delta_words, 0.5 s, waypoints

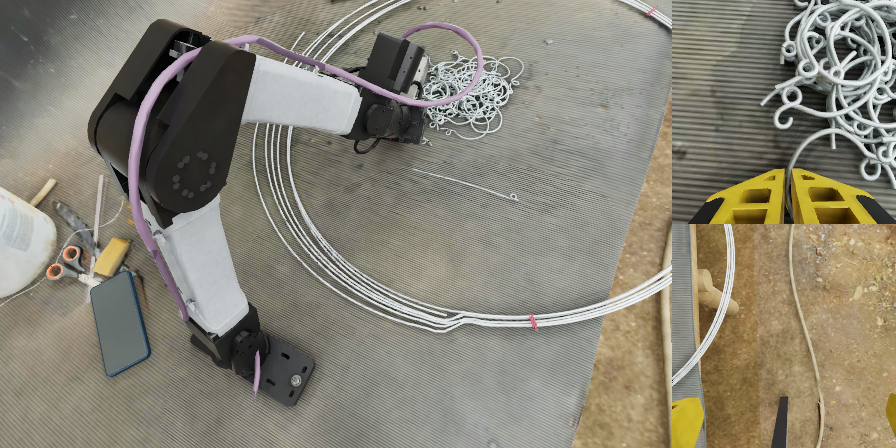R 414 262 26, 22 89 40, 87 0 -50, 94. L -6 554 470, 23 79 56, 92 0 -39, 3. Camera 568, -21 87 44, 97 24 0

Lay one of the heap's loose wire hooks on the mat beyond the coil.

R right 0 L left 14 up 73 near 15 tipnear 1 close 3
